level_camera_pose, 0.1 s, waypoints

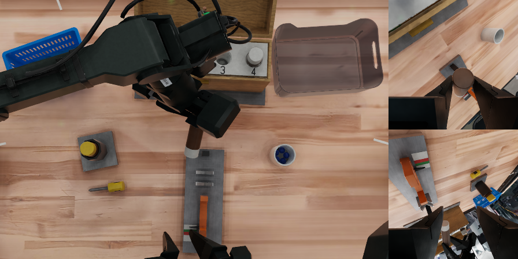R -26 732 -106, -38 71 60, -89 -45 -3, 44. L 4 724 97, 34 88 -34, 75 -47 -47, 26. Camera 858, 0 99 11, 100 0 0
R494683224462571560411455497044 L501681274534588466575453453026

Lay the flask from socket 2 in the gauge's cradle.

L503685268530586458583455468000
